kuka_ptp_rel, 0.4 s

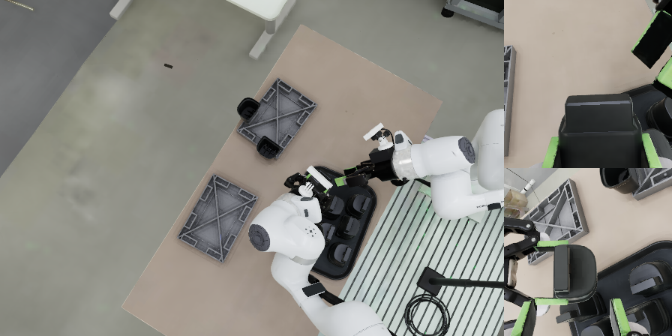R joints 17 -41 31 -158 40 168 41, 374 -73 267, 61 45 -65, -18 -72 -67, 66. L joints -13 -2 -19 -119 -55 120 97, 425 -32 223, -19 -72 -67, -98 19 7, 64. Camera 465 289 1528, 11 -19 -97, -86 -51 0

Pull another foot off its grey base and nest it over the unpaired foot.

R: PTP_REL {A1 -0.60, A2 7.72, A3 1.23, A4 1.92, A5 -0.06, A6 6.03, A7 -0.74}
R: GRIP(65.6)
L: PTP_REL {A1 -0.06, A2 -0.01, A3 0.02, A4 0.04, A5 0.13, A6 0.10, A7 30.45}
L: GRIP(22.9)
